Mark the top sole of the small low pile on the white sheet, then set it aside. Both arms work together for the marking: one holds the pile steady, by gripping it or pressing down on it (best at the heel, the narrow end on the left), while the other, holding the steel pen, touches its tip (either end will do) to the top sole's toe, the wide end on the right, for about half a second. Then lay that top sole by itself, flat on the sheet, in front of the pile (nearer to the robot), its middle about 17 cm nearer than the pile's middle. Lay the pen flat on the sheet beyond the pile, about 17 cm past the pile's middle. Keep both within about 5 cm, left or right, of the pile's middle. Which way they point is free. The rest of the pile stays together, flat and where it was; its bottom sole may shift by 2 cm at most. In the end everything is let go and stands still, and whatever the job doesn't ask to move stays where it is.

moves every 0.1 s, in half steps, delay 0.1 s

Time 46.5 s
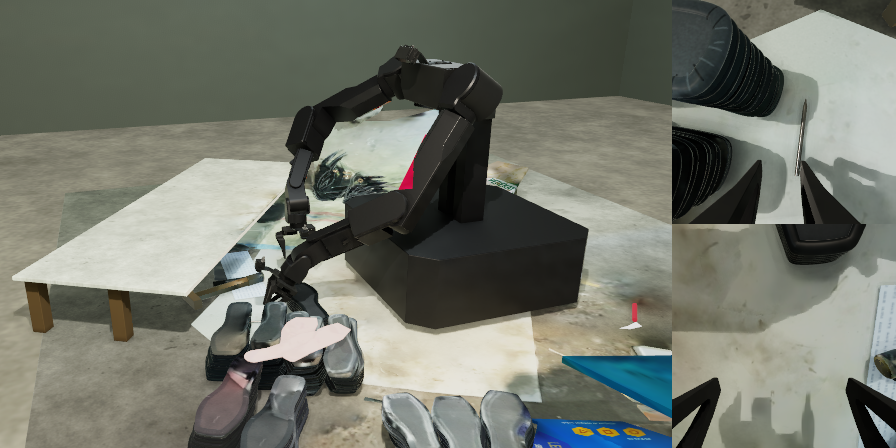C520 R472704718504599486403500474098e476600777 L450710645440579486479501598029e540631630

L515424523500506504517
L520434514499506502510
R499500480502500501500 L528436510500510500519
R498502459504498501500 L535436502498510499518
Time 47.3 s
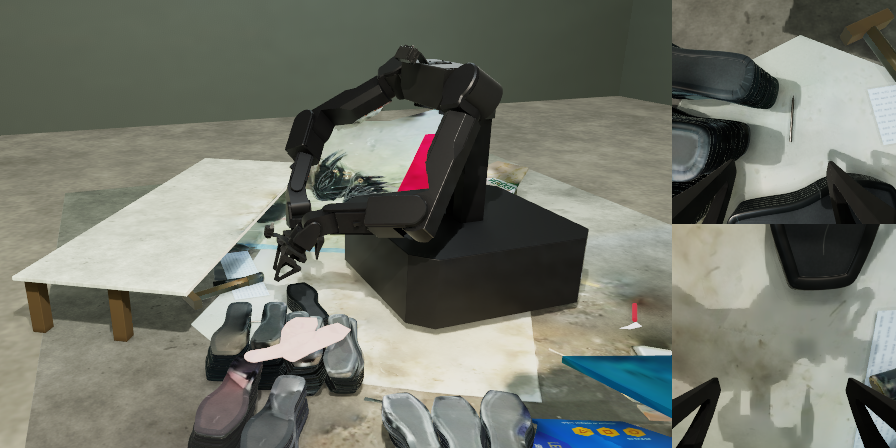C520 R473704711504599489404501472098e476602770 L458687646441580492486499599070e550629614

R485508413507498505500 L545454459499518491516
R485512418505500504500 L544452467499520491515
R481514429505502504500 L541456470498518493509
R482510457505502504500 L530472481500512496500
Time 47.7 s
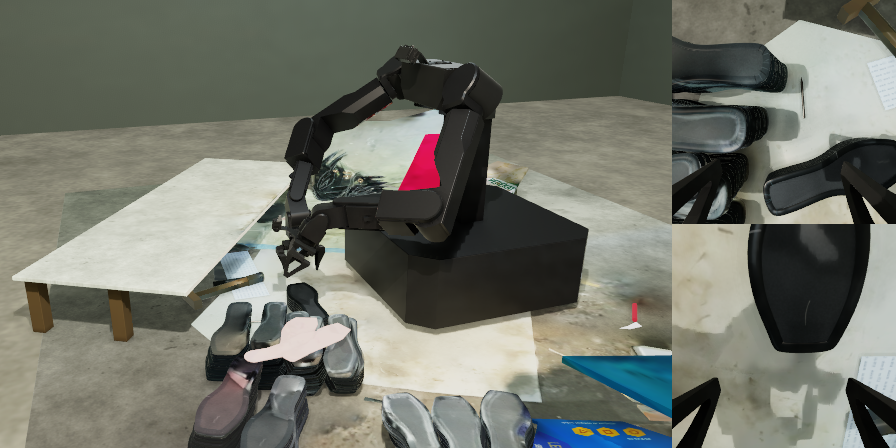C520 R474707694503600494405501470098e476606753 L468678638447585500500500600092e557621601

R486514469 L524480487500510496508
R491518473 L526482493500512494508
R489520472 L523478483500510496505
R498514476 L517486483
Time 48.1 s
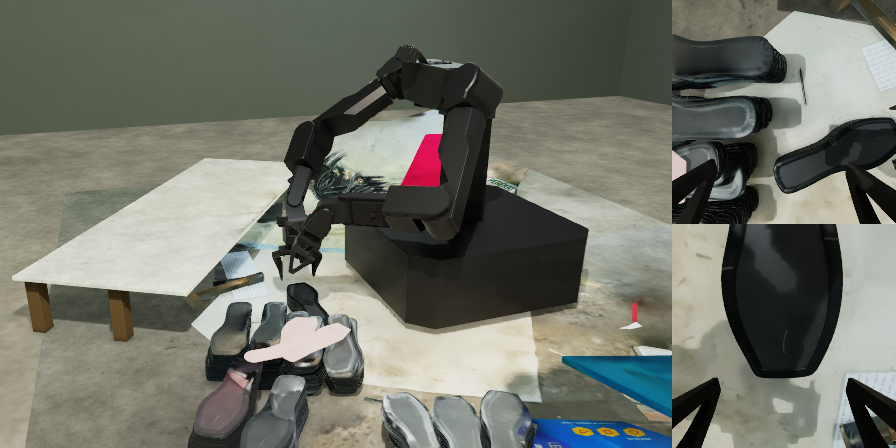C520 R471709688501600495404500471098e477607746 L472675636450587503506500600099e560618595

R501518492 L510494495
R495522502 L504498506
R494524504 L504500506
R496518499 L505500504
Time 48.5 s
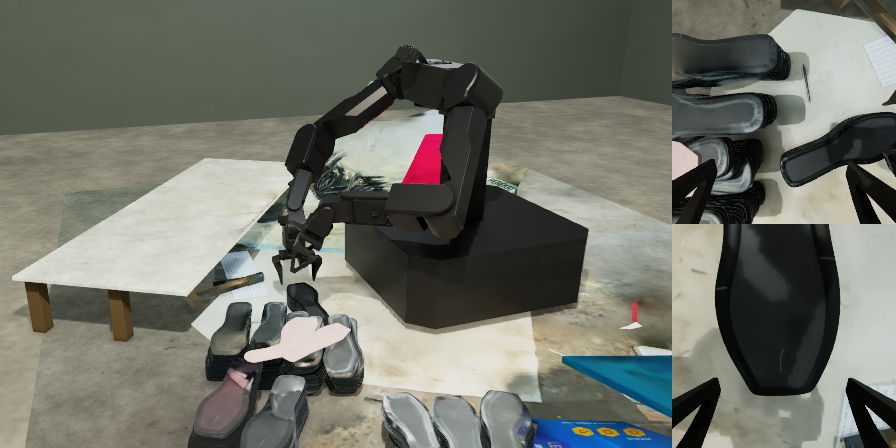C520 R471712685502600494404500472098e479609742 L473673633451587504508500600099e562615593

R499516497 L505500504
R496518499 L505500504
R497520501 L504502501
R499518502 L504502500
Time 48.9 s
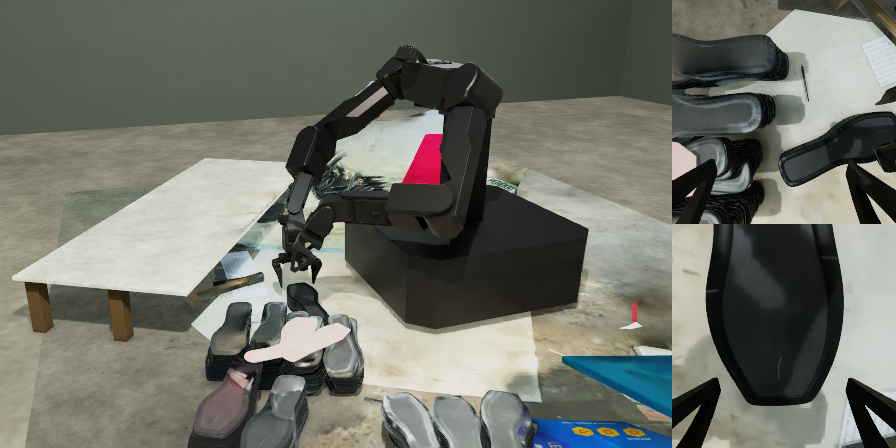C520 R471714685502600494404500472098e480610740 L473673634451587504508500600099e562615593

R497512501
R498506499
R496504499
R496504499
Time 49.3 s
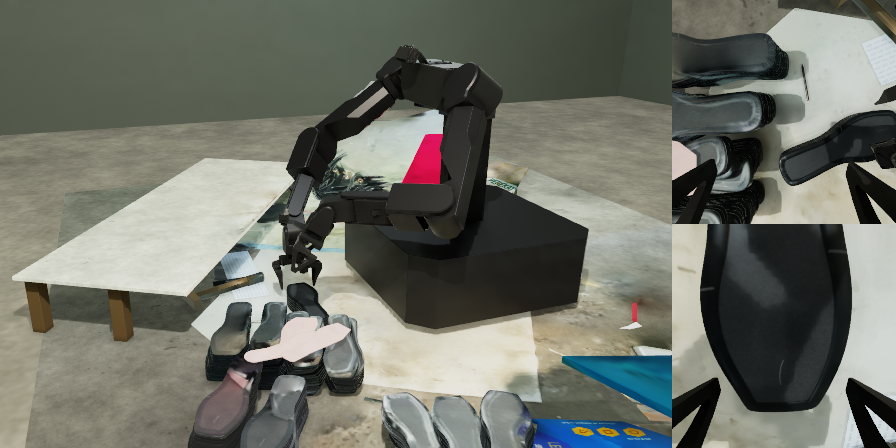C520 R471716685502600494404500472098e481611739 L474673633451587504508500600099e562615593

R496502499
hold
hold
hold
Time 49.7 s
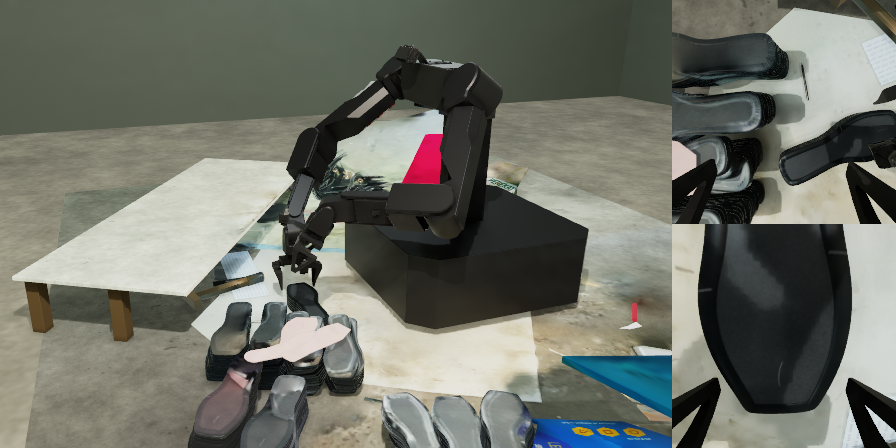C520 R471716685501600495404500472098e481611738 L474673633451587504508500600099e562615593

hold
hold
R500500500500500500460
R500500500500500500460
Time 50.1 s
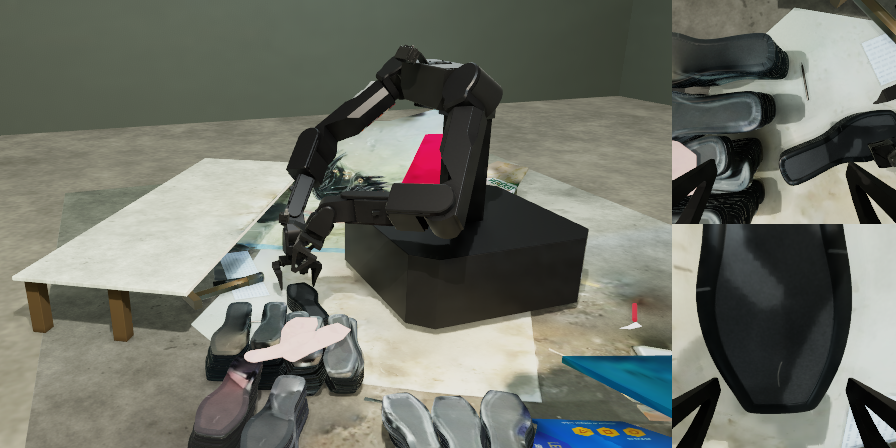C520 R471716685501600495404500472092e481611738 L474673633451587504508500600099e562615593

R500500500500500500460
R498500499500500500460
R498500499500500500460
R498500499500500500460
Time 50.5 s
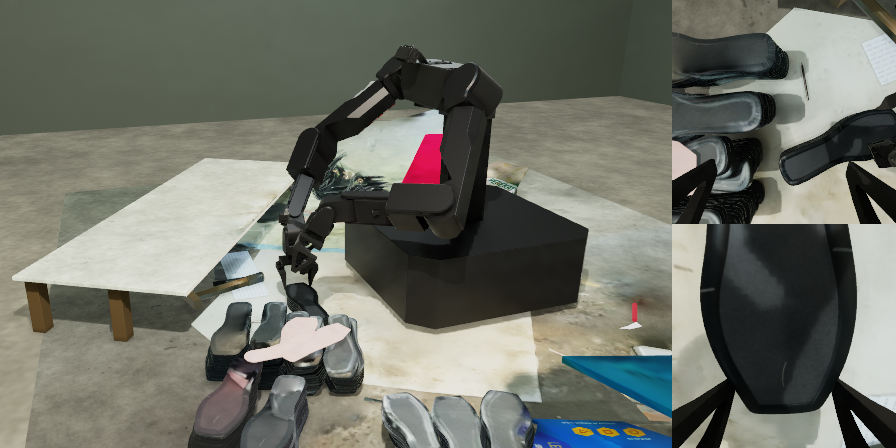C520 R471716685501600495404500472075e481611738 L474673633451587504508500600099e562615593

R498500499500500500460
R506476502
R511452504
R548458509497490497490
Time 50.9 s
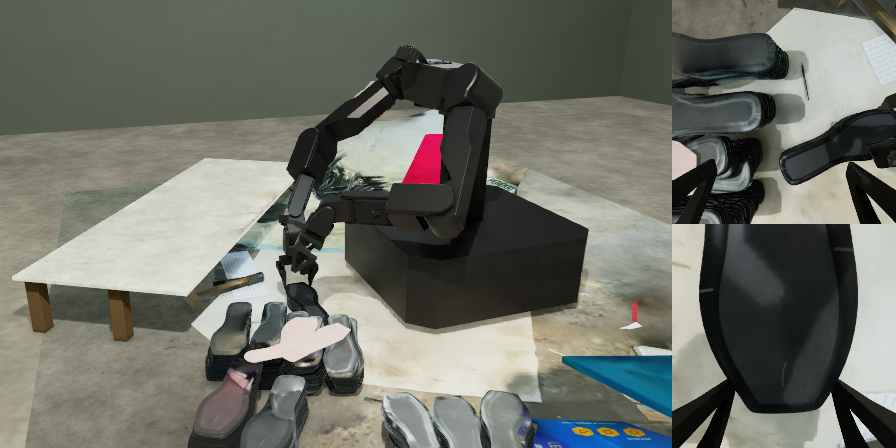C520 R472715686500600498404500471075e481611739 L474673633451587504508500600099e562615593

R562472512494486498490
R574482508494484498490
R585490512496484494490
R588496522498484495490
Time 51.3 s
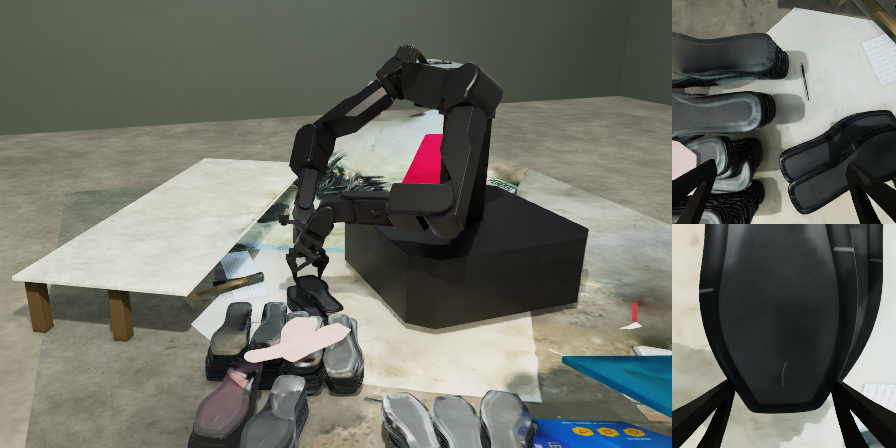C520 R480710688499600496406498465075e479610747 L474673633451587504508500600099e562615593

R590502529498486495490
R594502528498484493490
R593500526498484493490
R585498523498486495490
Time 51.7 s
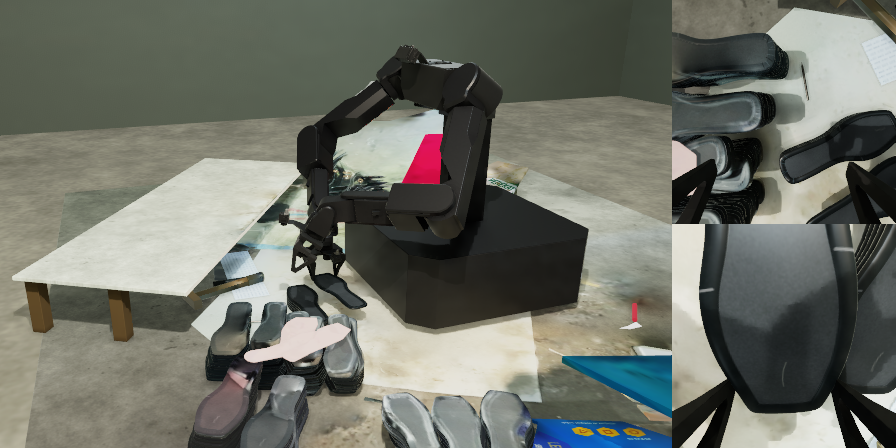C520 R493711693500600496410498457075e480612752 L474673633451587504508500600099e562615593

R568514518498490495490
R550532516500492496490
R526524510
R512526507
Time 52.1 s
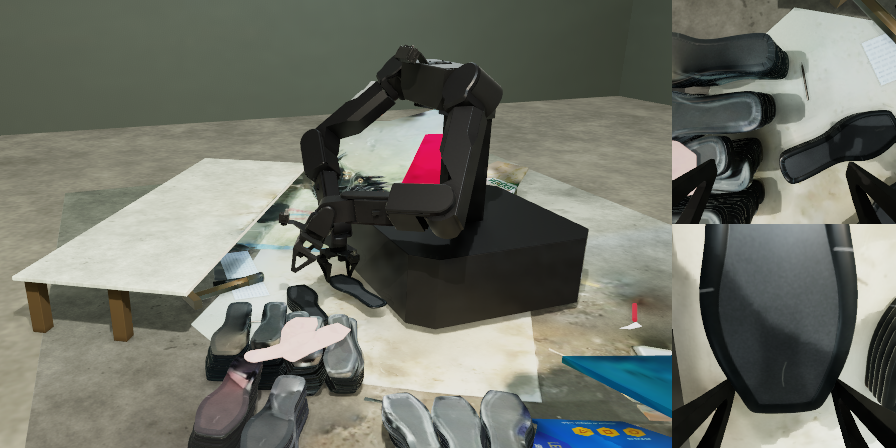C520 R504715696502600496413499451075e482616754 L474673633451587504508500600099e562615593

R501526496
R503532499
R507526505
R508520507501496498490
